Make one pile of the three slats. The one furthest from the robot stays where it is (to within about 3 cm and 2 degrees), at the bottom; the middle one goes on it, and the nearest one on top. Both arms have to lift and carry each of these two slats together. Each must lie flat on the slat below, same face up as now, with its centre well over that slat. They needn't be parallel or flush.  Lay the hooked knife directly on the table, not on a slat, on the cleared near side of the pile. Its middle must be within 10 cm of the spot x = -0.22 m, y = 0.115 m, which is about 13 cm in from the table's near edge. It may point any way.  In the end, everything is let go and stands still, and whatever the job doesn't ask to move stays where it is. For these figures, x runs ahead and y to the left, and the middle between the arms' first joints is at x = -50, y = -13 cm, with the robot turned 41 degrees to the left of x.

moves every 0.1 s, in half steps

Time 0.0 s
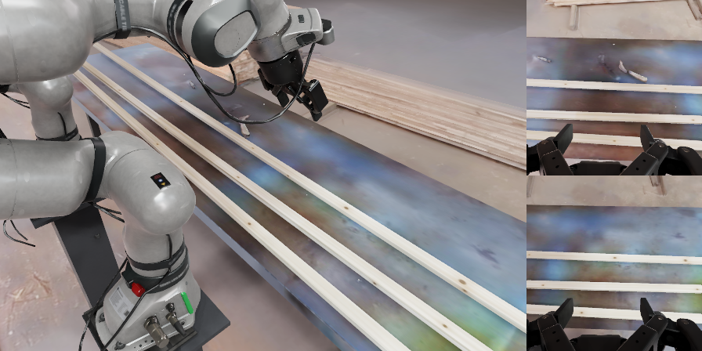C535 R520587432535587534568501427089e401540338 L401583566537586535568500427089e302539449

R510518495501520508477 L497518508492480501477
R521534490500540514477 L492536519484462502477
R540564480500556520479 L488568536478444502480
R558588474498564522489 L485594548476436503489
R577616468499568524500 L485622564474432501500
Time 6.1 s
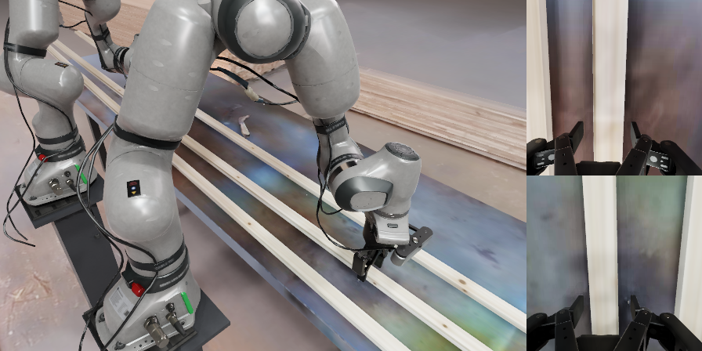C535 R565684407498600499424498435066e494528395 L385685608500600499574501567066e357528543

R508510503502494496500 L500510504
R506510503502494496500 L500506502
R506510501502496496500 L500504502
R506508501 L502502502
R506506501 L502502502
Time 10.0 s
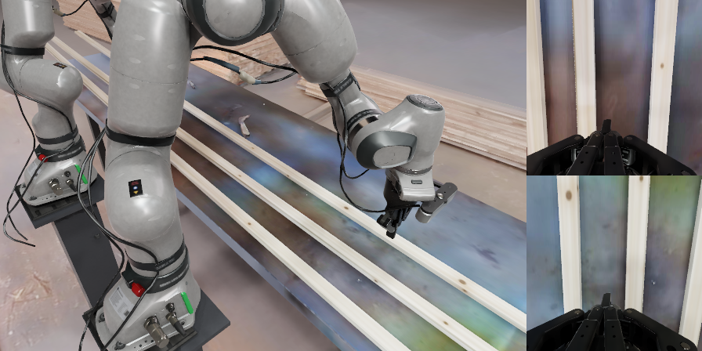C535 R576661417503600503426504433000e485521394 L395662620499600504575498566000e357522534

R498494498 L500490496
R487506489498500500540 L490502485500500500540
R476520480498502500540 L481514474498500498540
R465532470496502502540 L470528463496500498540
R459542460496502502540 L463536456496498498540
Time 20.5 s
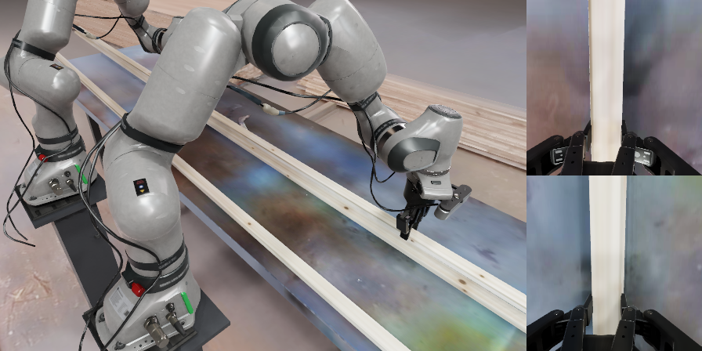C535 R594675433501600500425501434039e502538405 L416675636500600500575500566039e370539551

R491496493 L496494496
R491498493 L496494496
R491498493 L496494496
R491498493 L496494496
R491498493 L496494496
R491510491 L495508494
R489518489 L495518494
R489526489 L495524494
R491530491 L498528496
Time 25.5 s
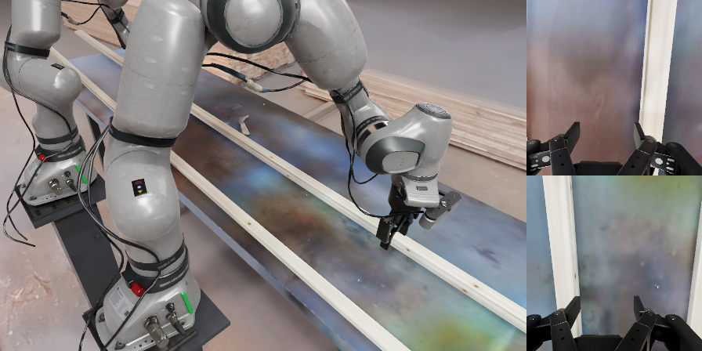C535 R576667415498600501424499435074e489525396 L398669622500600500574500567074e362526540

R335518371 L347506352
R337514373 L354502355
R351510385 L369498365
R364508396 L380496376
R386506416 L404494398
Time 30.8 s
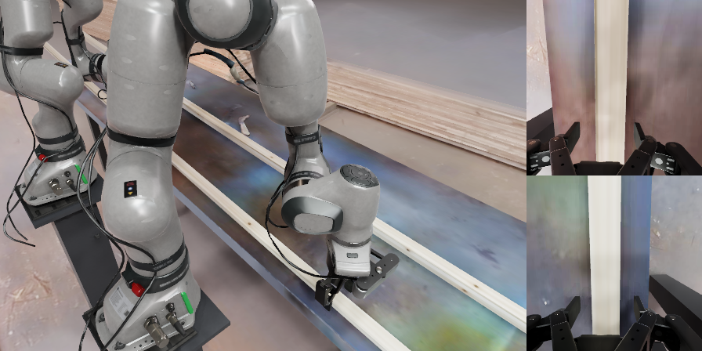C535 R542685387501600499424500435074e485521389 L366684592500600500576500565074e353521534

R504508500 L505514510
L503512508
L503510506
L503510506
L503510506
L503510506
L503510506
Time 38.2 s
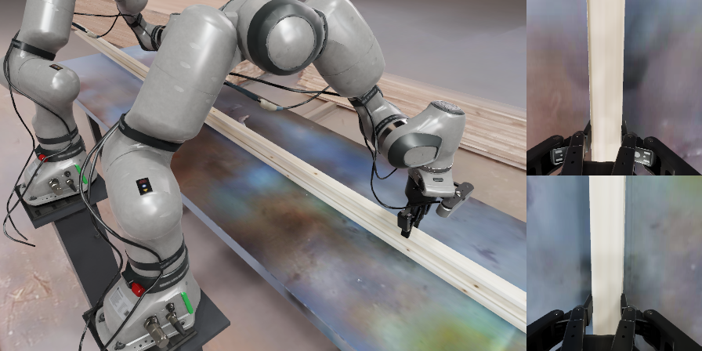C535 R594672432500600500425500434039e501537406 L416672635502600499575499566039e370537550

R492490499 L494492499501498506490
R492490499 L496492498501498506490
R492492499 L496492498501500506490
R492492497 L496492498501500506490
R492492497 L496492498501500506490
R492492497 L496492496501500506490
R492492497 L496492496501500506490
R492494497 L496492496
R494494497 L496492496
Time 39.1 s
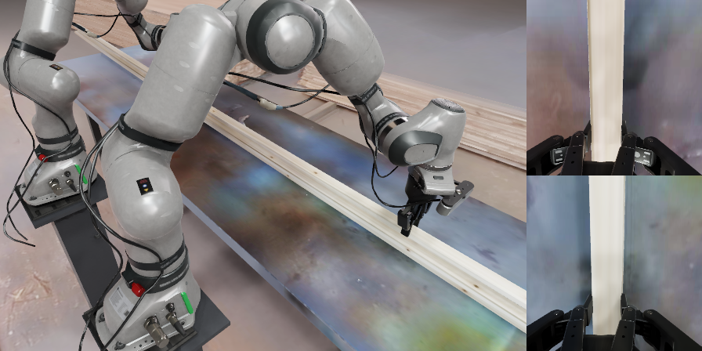C535 R594671432500600500425500434039e500537406 L416672636502600499575499566039e370537550

R494498497 L496492496
R496500498 L496492496
R496500498 L495494494
L495494494
L495496492
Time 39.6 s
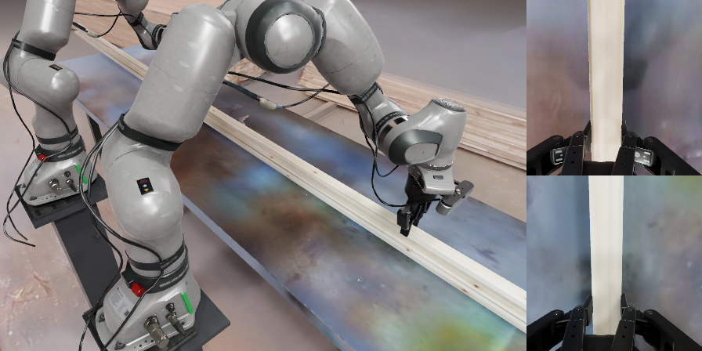C535 R593671432499600499425499434039e500536406 L416672636500600500576500565039e370537549

L495496492
L495496492
R498512498 L495508492
R498522498 L495518492
R498528498 L495524492
R500534498 L495530492
R502536500 L497532492
R504538502 L501534494
R508536503 L504532496
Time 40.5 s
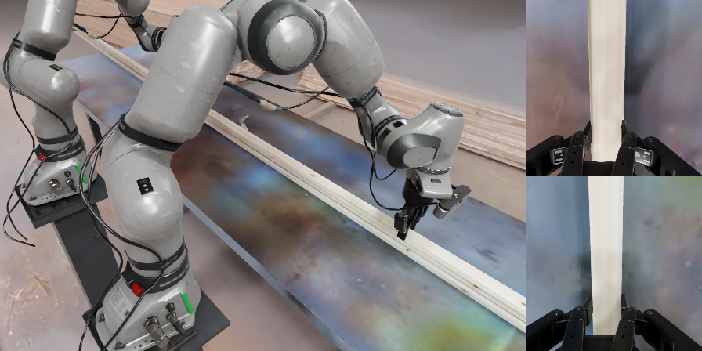C535 R592674431497600499425497434039e501537406 L415675635499600498576502565039e371539550

R510536503501500494490 L506530497
R513534505503500494490 L508528499
R513530507503500494490 L510524501
R513526507503500494490 L508518501
R513522507503500494490 L508514501
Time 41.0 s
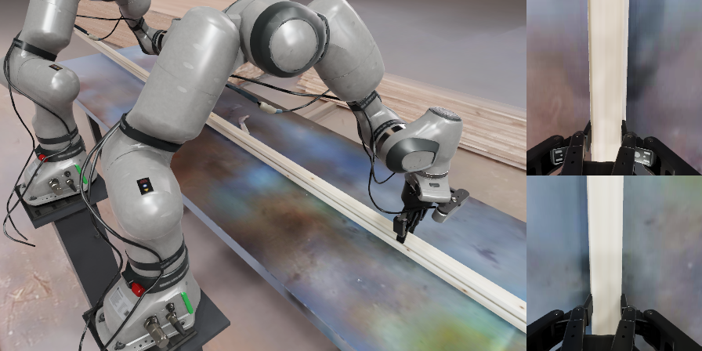C535 R592676430497600498425497434039e502538407 L414677635499600498576502565039e371540551

R513520507503500494490 L508512503
R513518507503500494490 L508510503
R513518507503500494490 L508512503
R511516507504500496490 L508512501
R509514507 L506512501
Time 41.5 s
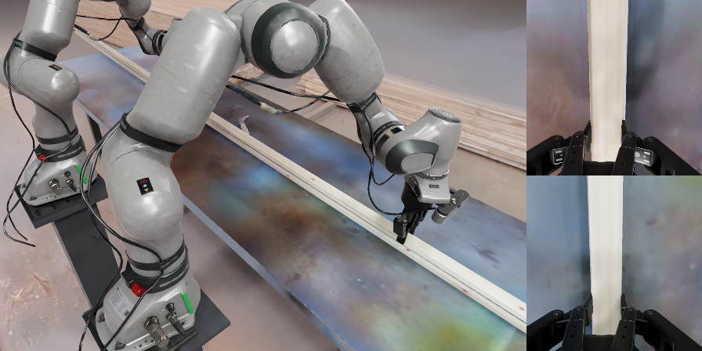C535 R592677430498600498425497434039e502539407 L415677635499600498576502565039e371540551

R509512507 L506512503
R509512507 L506512503
R509512507 L506512503
R509512507 L506512501
R507508505 L506512501
R504506504 L504510500
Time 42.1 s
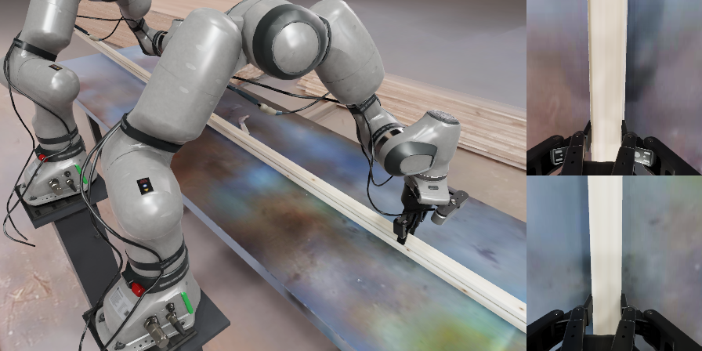C535 R593678431499600499424499435039e502539407 L415678635499600499575502566039e372540551

R504504502 L504506500
R504502502 L504504502
R502502502 L504504502
L504504502
L504504500
L504504500
L504504500
L504504500
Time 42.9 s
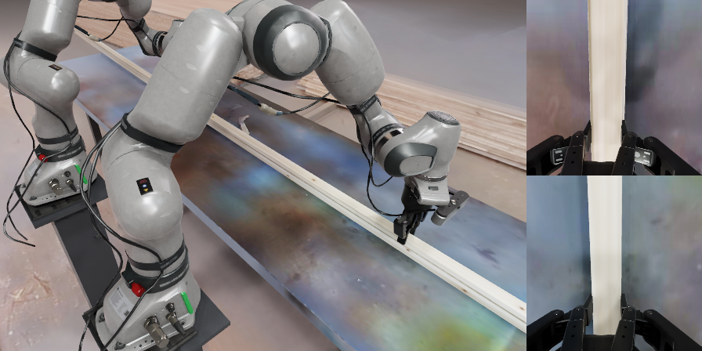C535 R593678431500600500424499435039e503539407 L415678635499600499575502566039e372540551

L504504500
L504504500
L504502500
hold
hold
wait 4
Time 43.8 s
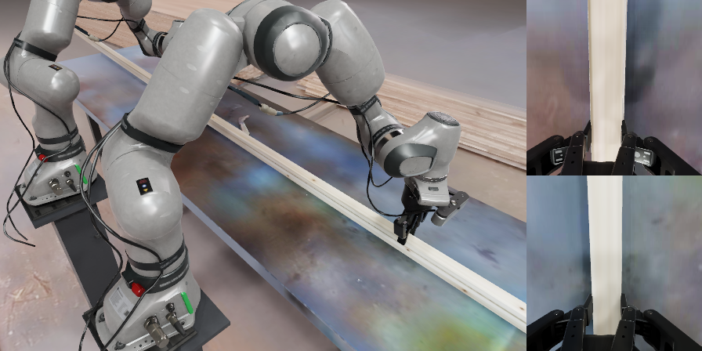C535 R593678431500600500424500435039e503540407 L415679635499600499575501566039e372540552

R500500500500498500535 L504500500500500498536
R500500500500498500535 L502500500500500498536
R500500500498498500535 L502500500500500498536
R497500494498500500528 L496500500500500500528
R497484486496502500520 L488480503500500502519
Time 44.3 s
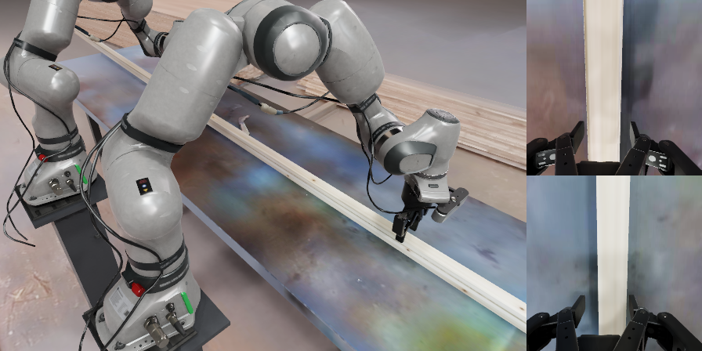C535 R594677434501600501425501434066e502539407 L417678634501600499575500566069e372540551

R494466483496502502511 L485458506500500502510
R492430479 L490424501
R485400475 L495396490
R470396461494502505500 L535412456498502504500
R456404448492502505500 L572438424496506504500
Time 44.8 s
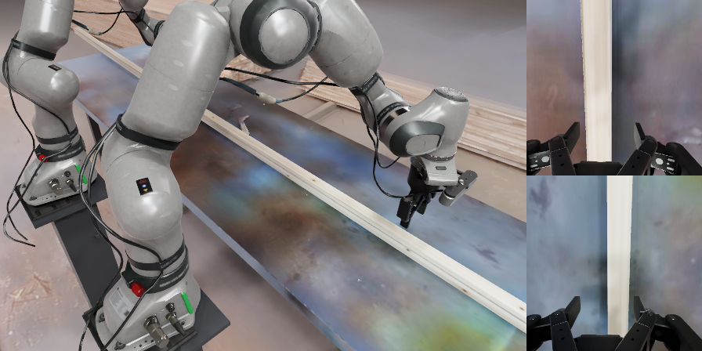C535 R595665435502600503425503434074e498534405 L421667636502600501576498565075e371536547

R441424436492500505500 L602476397497516506500
R430440429490500505500 L614502383495524507500
R426448428490500505500 L614516385497532508476
R426450430490500505500 L607516396497534508476
R426448432490500503500 L605516406501536508479
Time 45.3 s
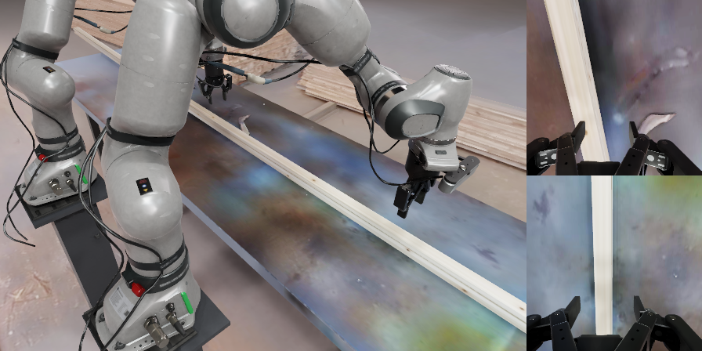C535 R588650428501600504425504434074e487524398 L451664612504600499587497550058e379533539

R428446431490500503500 L604518416501538510488
R431450435490500503500 L597520429503538510500
R435456439490502505500 L593522444503540510500
R444468446490502505500 L570520462501540510500
R450476451492502505500 L552520478501542510500
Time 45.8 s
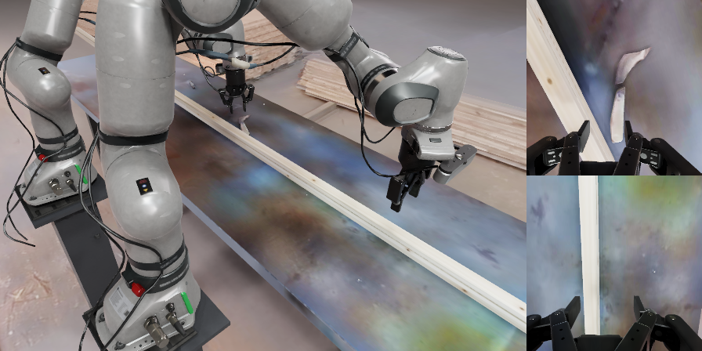C535 R581640422502600503425503434074e477518393 L472665593503600499596497527051e387536535

R461490458492502505500 L521516504501530508500
R470500465490502505500 L498514520501518508500
R476508468490500505500 L483512528501510510500
R481512470490500503500 L479510528501506510500
R483512472490502503500 L479510526503506510500
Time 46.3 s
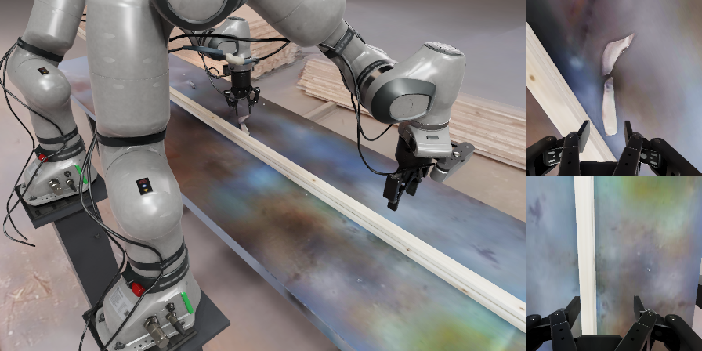C535 R578638420501600503425503434074e474516391 L476666591503600499598497519051e389538536

R485510471490502503500 L479510526503504510500
R485510473492502503500 L477510527501504508500
R487508473492502503500 L478510524501504508500
R487508473492502503500 L478510524501504508500
R487508473492502503500 L478510524501504508500
R487508473492502503500 L478510524501504508500
R487510473492502503500 L478510524501504508500
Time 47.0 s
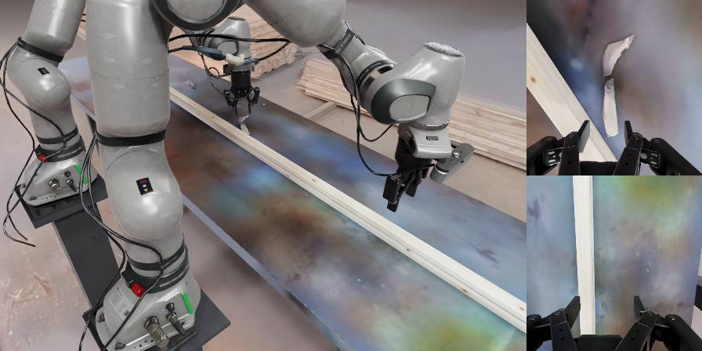C535 R578638419501600503425502434074e474516391 L476666592502600499598498518051e389538536

R487508477492502503500 L480510524501502508500
R488504485494502503500 L486508518
R491502491 L495506511
R491500493 L498502504
R493500493
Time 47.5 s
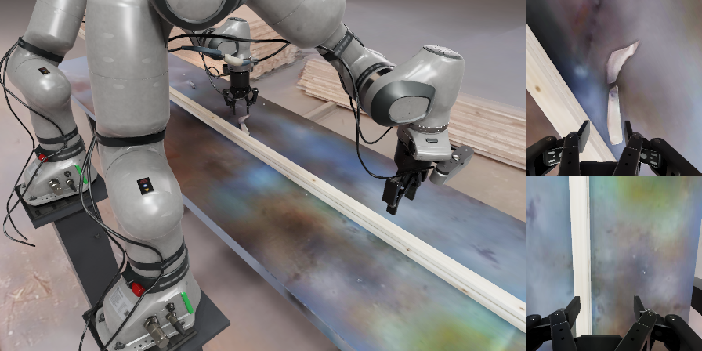C535 R577639418501600501426501433074e474516391 L474667595500600499598500517051e389539537

R493502493
R493502493
R493502493
R493502493
R493502493
R495502492
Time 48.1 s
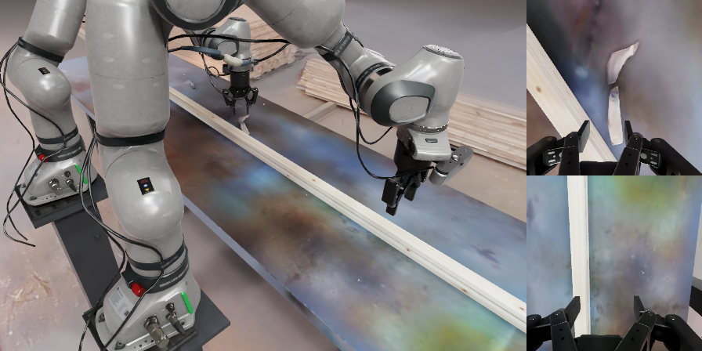C535 R577639417500600500425500433074e474516391 L474667595499600499599501517051e389539537

R496500496
hold
hold
hold
hold
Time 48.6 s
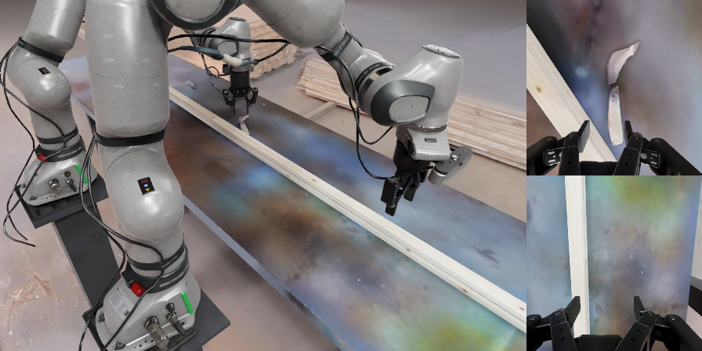C535 R576639417500600500425500434074e474516391 L474667595499600499599501517051e389539537

L506522501
L511544505
L511562507
L511570509
L513566509
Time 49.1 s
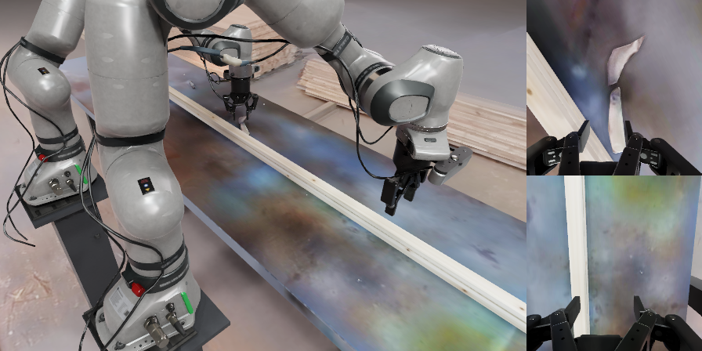C535 R576639417500600500425500434074e474516391 L473675594497600498599503517051e392543539

L513544511504500496500
L515534510503500494500
L513526511505500493500
L513524509505500493500
L511524507504500496500
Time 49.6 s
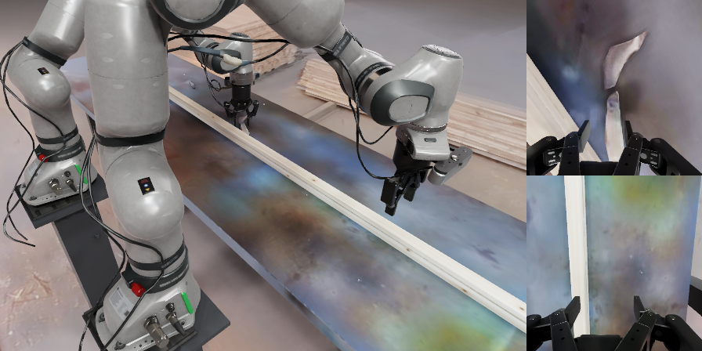C535 R576639417500600500425500434074e474516391 L474681595497600498599503516051e394547541

L511524507504498496500
L511518507504498496500
L511518507503498494500
L511520507503498494500
L511518507503498494500
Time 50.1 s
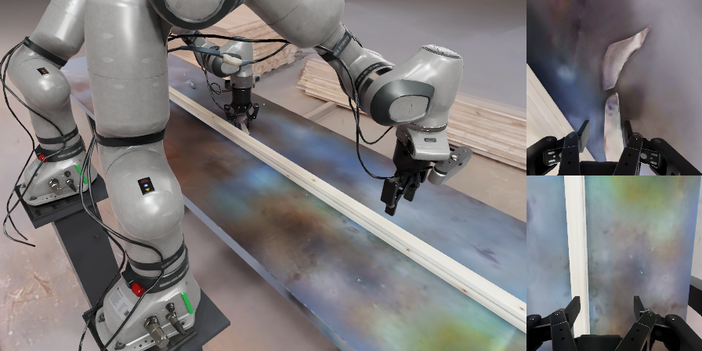C535 R576639417500600500425500434074e474516391 L474684595497600498599503516051e395549541

L509514507504498496500
L511508507504498496500
L511504507504498496500
L511502507504498496500
L509502505504498496500
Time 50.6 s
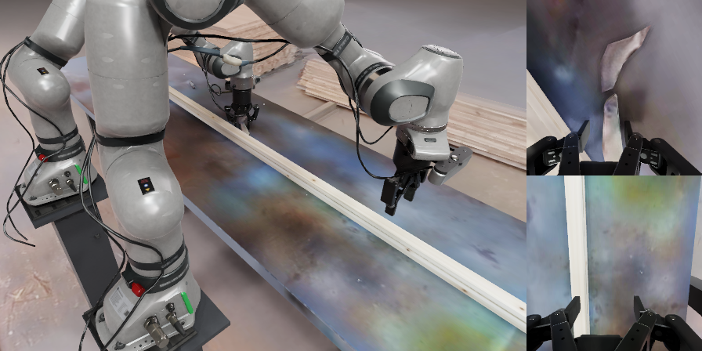C535 R576639417500600500425500434074e474516391 L474685595497600498599503516051e395549542

L507502505504498496500
L507504505504498496500
L507504505504498496500
L507504505504498496500
L507504505504498496500
L507504505504498496500
L506502503
L504502500
hold
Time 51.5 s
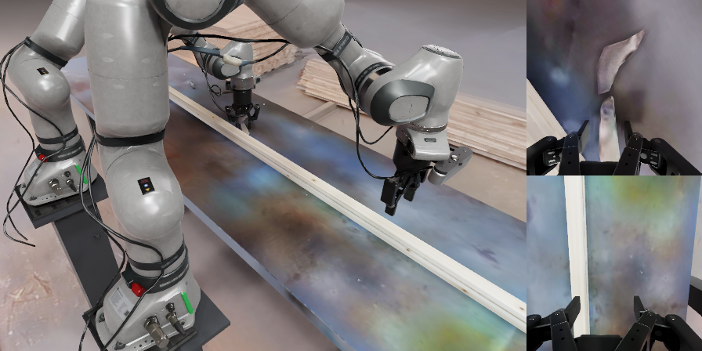C535 R576639417500600500425500434074e474516391 L475685596499600499599501516051e396550542

hold
hold
hold
L496500498
L496500498
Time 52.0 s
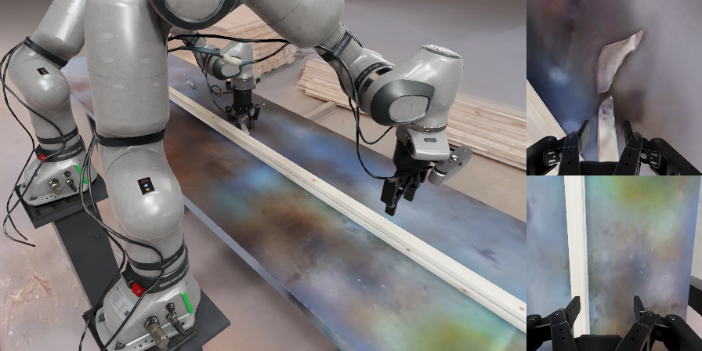C535 R576639417500600500425500434074e474516391 L475685596499600500599501517051e396550542

L496500498
hold
hold
hold
L498498498500500500460
L498498498500500500460
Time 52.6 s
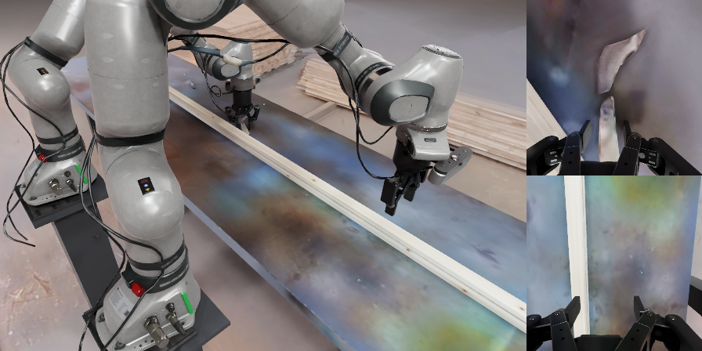C535 R576639417500600500425500434074e474516391 L475686596499600500599501517043e396550542

L498498498500500500460
L498498498500500500463
L496500496498500500472
L494500497498500500476
L494498497498500500477
L494498497498500500477
L496478498
L498458498
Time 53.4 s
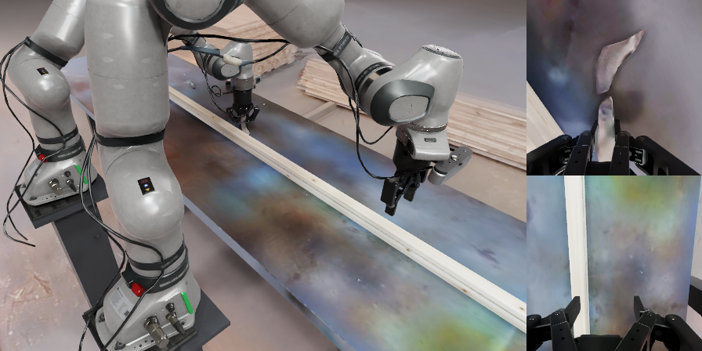C535 R576639417500600500425500434074e474516391 L476685596500600500599500517024e395549541

L500424502
L500394502
L497372492
L496360480
L492386447494500503490
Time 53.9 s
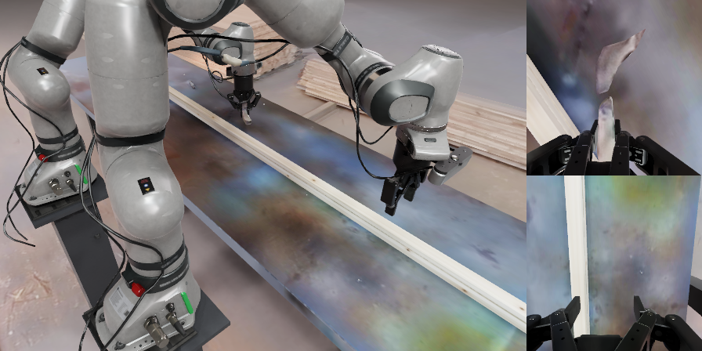C535 R576639417500600500425500434074e474516391 L477669598500600503599499517024e392542538

L487416415492500503490
L483444397492500503490
L479470384492500503490
L477482382492498501490
L477488384494498501490
